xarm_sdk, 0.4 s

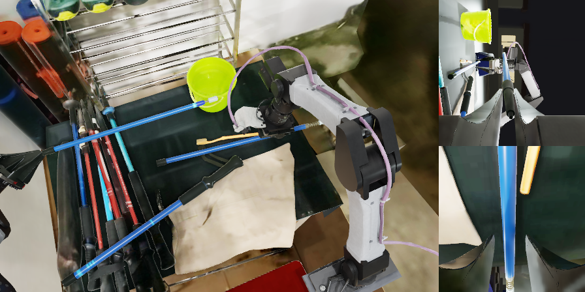R 418 -310 24, 3 19 -98, 99 -13 1, 35. L 525 291 162, 53 -85 5, 3 8 100, 12. Camera 68 17 886, 39 -16 -91, -39 -92 0
right.set_servo_cartesian([417.9, -309.8, 24.5, 179.4, -10.9, 82.8])
right.set_gripper_position(344)
left.set_servo_cartesian([525.1, 291.1, 162.2, 87.0, 3.8, 31.8])
left.set_gripper_position(121)

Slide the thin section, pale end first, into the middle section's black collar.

right.set_servo_cartesian([416.4, -311.7, 15.0, 181.1, -9.7, 82.5])
right.set_gripper_position(336)
left.set_servo_cartesian([525.0, 291.1, 162.2, 87.0, 3.8, 31.8])
left.set_gripper_position(0)
